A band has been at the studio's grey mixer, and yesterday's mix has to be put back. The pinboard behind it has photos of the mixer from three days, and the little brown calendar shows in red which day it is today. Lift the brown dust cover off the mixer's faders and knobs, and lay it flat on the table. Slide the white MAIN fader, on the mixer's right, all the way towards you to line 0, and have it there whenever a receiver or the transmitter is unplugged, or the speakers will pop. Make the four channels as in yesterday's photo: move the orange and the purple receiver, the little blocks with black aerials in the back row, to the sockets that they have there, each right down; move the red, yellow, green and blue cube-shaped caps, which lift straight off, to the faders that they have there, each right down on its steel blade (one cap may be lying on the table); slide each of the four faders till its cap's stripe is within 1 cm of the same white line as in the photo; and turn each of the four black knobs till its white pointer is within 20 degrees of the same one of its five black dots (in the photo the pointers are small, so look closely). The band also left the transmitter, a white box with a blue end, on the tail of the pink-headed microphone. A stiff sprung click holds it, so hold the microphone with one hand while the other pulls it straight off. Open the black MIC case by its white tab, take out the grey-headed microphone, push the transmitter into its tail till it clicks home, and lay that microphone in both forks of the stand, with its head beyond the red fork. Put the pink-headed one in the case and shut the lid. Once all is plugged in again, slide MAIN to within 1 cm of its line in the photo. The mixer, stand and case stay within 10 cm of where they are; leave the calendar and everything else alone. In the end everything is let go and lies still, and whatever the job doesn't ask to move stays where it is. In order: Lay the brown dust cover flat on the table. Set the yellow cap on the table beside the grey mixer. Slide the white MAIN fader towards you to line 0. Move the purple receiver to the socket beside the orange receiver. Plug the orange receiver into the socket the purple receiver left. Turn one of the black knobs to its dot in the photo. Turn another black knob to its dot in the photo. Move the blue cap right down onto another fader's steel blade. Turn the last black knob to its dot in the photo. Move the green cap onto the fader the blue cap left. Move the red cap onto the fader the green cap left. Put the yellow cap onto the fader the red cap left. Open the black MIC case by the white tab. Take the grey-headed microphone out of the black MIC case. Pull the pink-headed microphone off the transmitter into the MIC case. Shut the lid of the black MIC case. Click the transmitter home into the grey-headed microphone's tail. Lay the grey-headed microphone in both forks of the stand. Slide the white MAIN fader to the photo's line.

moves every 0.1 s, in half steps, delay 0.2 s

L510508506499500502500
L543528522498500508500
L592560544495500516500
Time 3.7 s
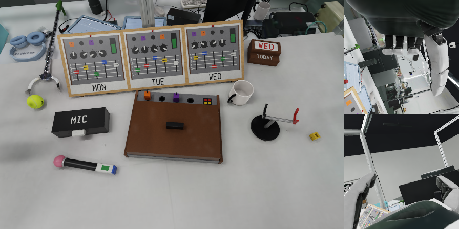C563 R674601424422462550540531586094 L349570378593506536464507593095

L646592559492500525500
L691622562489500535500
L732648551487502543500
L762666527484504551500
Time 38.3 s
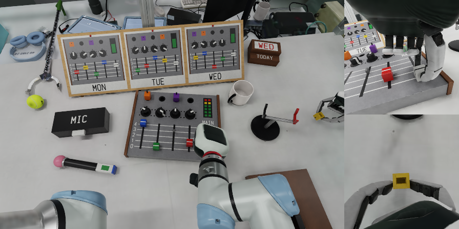C563 R657681339451586489479500598024 L534681301499600500507500600025

L500500500500500500519
L500500500500500500505
hold
hold
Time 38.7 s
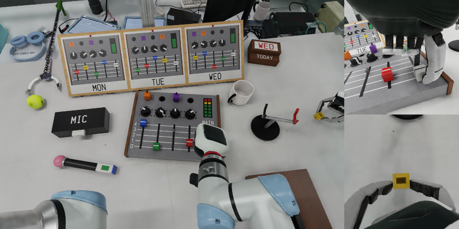C563 R657681339451586489479500598024 L534681301499600500507500600046

hold
L500488500
L500476500
L500474500
L502470501
L502468501
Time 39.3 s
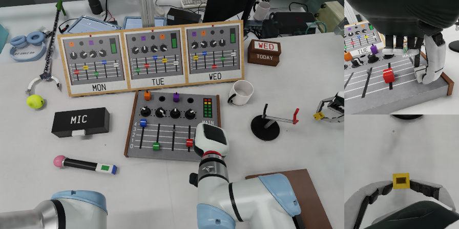C563 R657681339451586489479500598024 L533679300499600500507500600046

L503470502
L503472502
L503470502
L503470502
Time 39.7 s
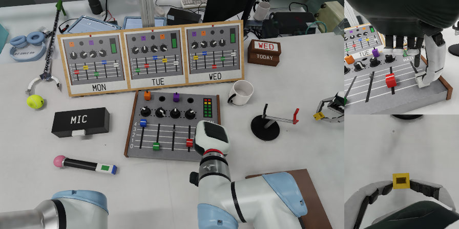C563 R657681339451586489479500598024 L533674300499600500507500600046

L503482502
L503492502
L503494502
L503496502
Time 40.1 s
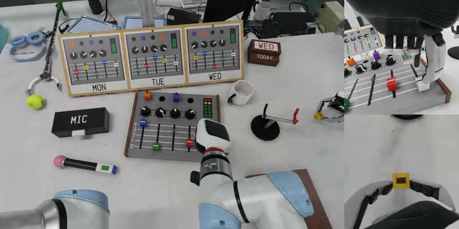C563 R657681339451586489479500598024 L533671300499600500507500600046

hold
hold
hold
L488498528
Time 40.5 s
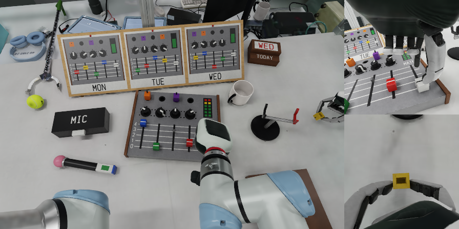C563 R657681339451586489479500598024 L534670300499600500507500600046

L460494593
L424486671500498500500
L393474720
L389462711
L413466650
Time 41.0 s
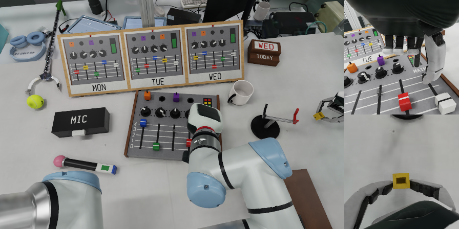C563 R657681339451586489479500598024 L526668320500600500507500600046

L454484571
L483500518
L496506500
L496506500
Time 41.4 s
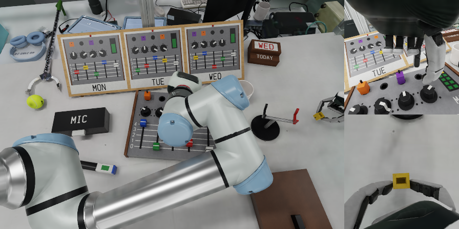C563 R657681339451586489479500598024 L513663344500600500506500600046

L498504499
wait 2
L479514536
L438536607
L415542638500502500500
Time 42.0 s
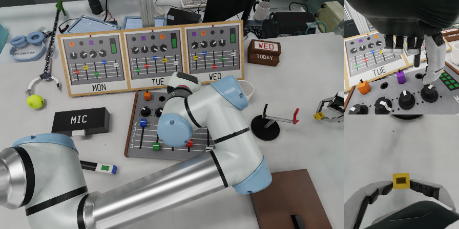C563 R657681339451586489479500598024 L512663344500600500506500600046

L438524596
L478506529
hold
hold
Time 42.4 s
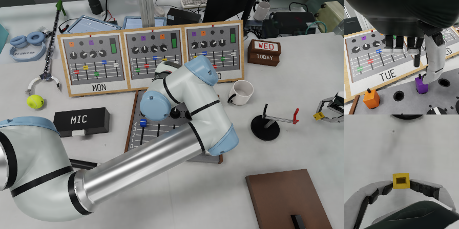C563 R657681339451586489479500598024 L501669362500600500507500600046

hold
L500512500
L500524500
L500532500
L501534498
L501534498
L501526498
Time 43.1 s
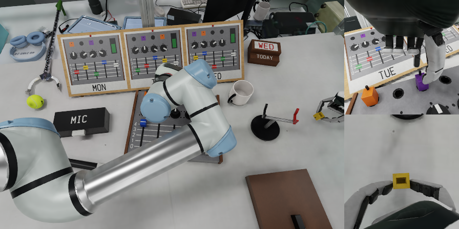C563 R657681339451586489479500598024 L501672362499600500507500600046

L501522498
L501522498
L501522498
L500516500
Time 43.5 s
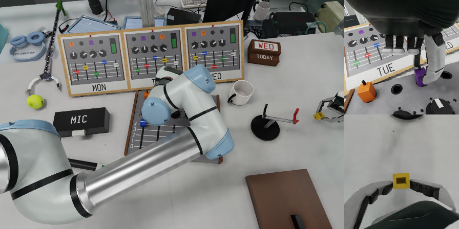C563 R657681339451586489479500598024 L501677362499600500507500600046

L500508500
L501504498
L501502498500500500491
L501502498500500500491
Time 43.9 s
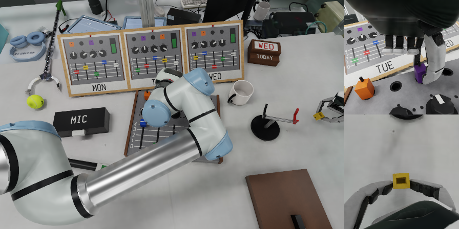C563 R657681339451586489479500598024 L501679362499600500507500600046

L500502500500500500483
L500500500500500500483
L500500500500500500483
L500500500500500500484
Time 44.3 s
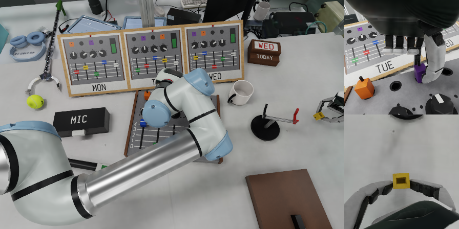C563 R657681339451586489479500598024 L501679362499600500507500600032

L501500498500500500486
L501500498500500500491
L500500500500500500491
L500488500500500500491
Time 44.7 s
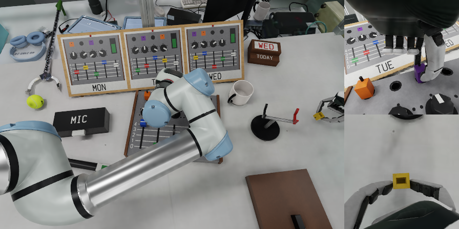C563 R657681339451586489479500598024 L501679362499600500507500600025

L500478500
L500468500
L502464501
L502472501
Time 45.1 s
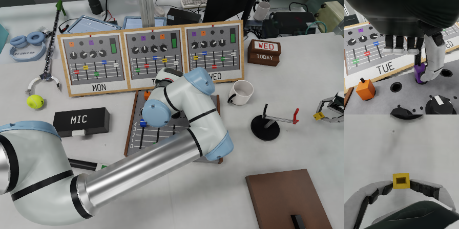C563 R657681339451586489479500598024 L501677362499600500507500600025

L502472504
L500470504
L500460504
L501470505
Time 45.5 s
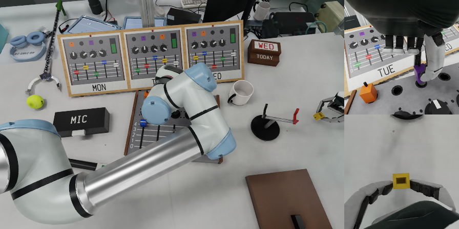C563 R657681339451586489479500598024 L501673361499600499507501600025

L501482505
L501492505
L501494505
L500494504
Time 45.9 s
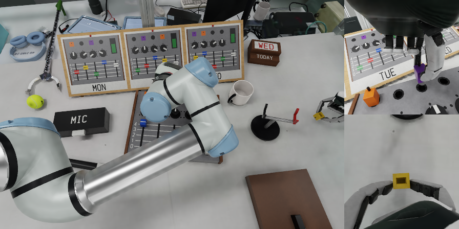C563 R657681339451586489479500598024 L501670361499600500507500600025

L500494504
L500494504
L500498504
hold
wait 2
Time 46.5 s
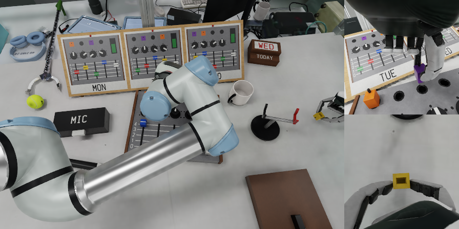C563 R657681339451586489479500598024 L501669362499600500507500600025

hold
L466500503
L401498507
L370498508
L407500504
L468502500
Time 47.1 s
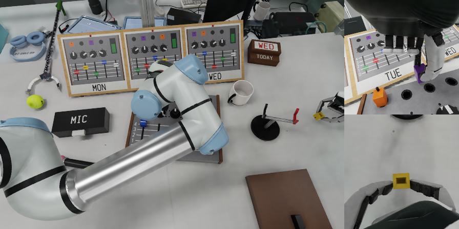C563 R657681339451586489479500598024 L492668363500600500507500600025

L497504498
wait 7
L500510500
L500518500
L502522501
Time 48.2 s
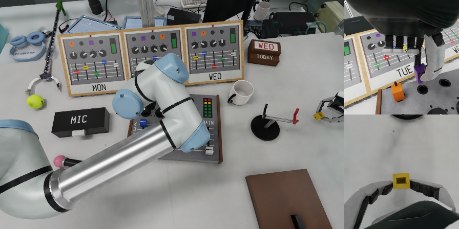C563 R657681339451586489479500598024 L485668363499600500507500600025

L502514501
L500512500
L500512500
L500516500
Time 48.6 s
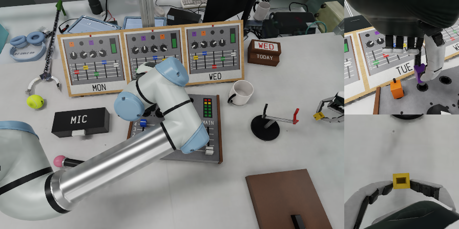C563 R657681339451586489479500598024 L485672363499600500507500600025

L500514500
L500514500
L500512500
L500512500
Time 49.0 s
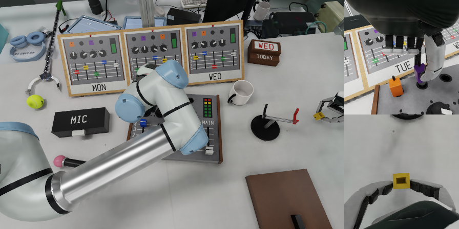C563 R657681339451586489479500598024 L485674363499600500507500600025

L501510498
L501510498
L500508500
L500506500
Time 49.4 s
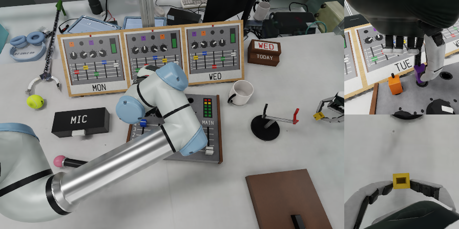C563 R657681339451586489479500598024 L485676363499600500507500600025

L500504500
L500504500
L500506500
L500506500
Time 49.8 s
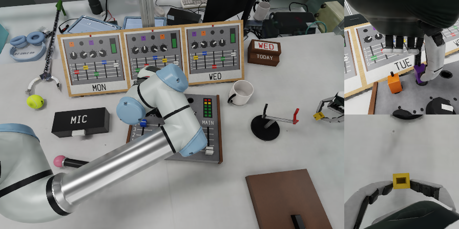C563 R657681339451586489479500598024 L485677363499600500507500600025

L500506500
L500506500
L500506500
L500504500
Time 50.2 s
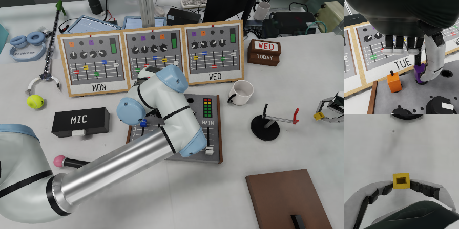C563 R657681339451586489479500598024 L485678363499600500507500600025

L500504500
L500506500
L500506500
L500504500
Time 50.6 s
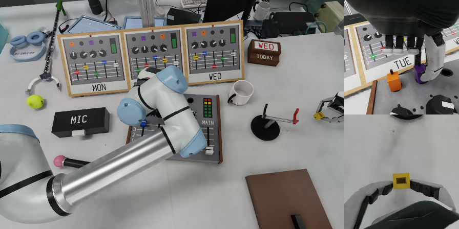C563 R657681339451586489479500598024 L485679363499600500507500600025

hold
hold
hold
L500498500
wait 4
L500500500500500500533
L500500500500500500533
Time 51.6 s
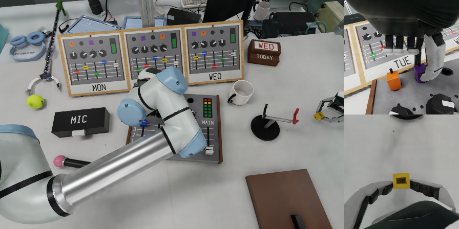C563 R657681339451586489479500598024 L485679363499600500507500600025

L502500501500500500519
L502500501500500500505
hold
hold
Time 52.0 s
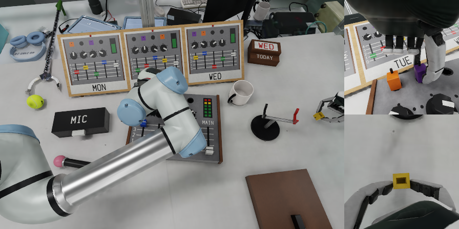C563 R657681339451586489479500598024 L485679363499600500507500600046

hold
L500486500
L500476500
L500474500
L498472503
L499470502
L498470503
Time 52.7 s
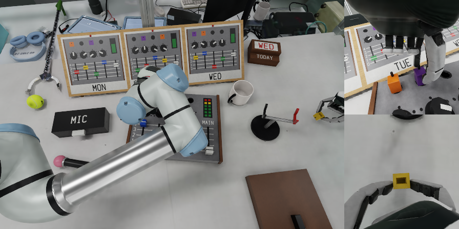C563 R657681339451586489479500598024 L485676363499600500507500600046

L499472502
L498470503
L499472502
L498482503
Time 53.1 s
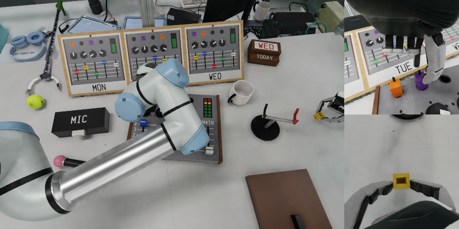C563 R657681339451586489479500598024 L485672363499600500507500600046

L499494502
L498496503
hold
hold
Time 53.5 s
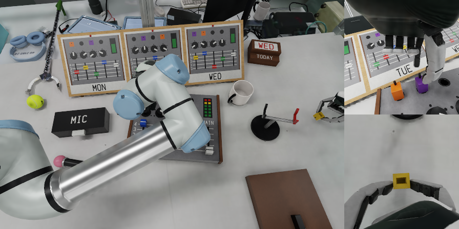C563 R657681339451586489479500598024 L485669363499600500507500600046

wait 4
R487494490499494497490
R455476462502480489490
R415448423504458481490
R386420385511438474490
R377402361515426470490
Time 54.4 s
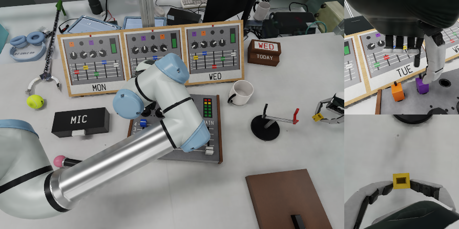C563 R653679335455588486471500596024 L485669363499600500507500600046

R382390353521422468490
R401392359522426471490
R425406382520438477490
R456438421514460487490
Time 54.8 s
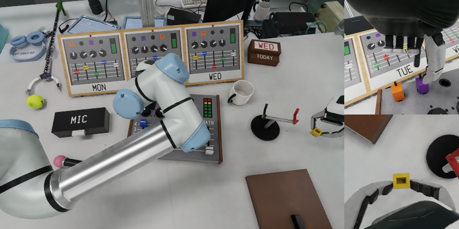C563 R631661311480596480433501574024 L485669363499600500507500600046

R481470466507482495490
R498494492
hold
hold
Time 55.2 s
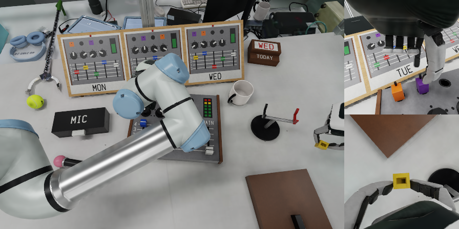C563 R624651297492599485417502556024 L485669363499600500507500600046

hold
R497502501501498498490
R490510501504490498490
R480522502508478493490
R470534504514466492490
R460546505518456489490
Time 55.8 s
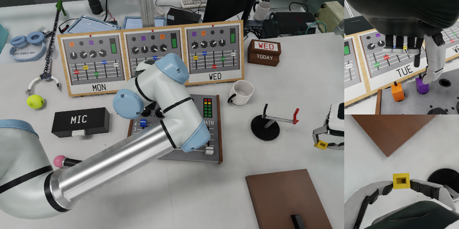C563 R623652298494599486415502553024 L485669363499600500507500600046

R450554503522448490490
R433560503527438493490
R418564501531432495490
R404566498533426498490
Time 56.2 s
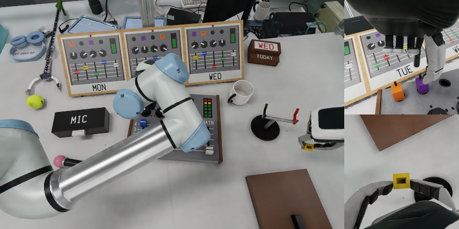C563 R615660298502600497404503528024 L485669363499600500507500600046

R388562493537424503490
R376560483539422509490
R363554473540422514490
R354548461537424519490
